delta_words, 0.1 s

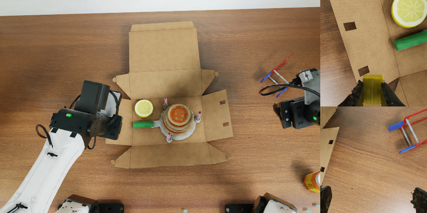R 324 662 261, -16 83 54, 96 2 26, 82. L -171 749 239, 9 95 30, 97 -1 -25, 19. Camera 867, -3 93 36, 100 3 0

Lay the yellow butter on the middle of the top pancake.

R right 0 close 1 L right 39 up 15 away 14 tipaway 2 cw 4 close 4
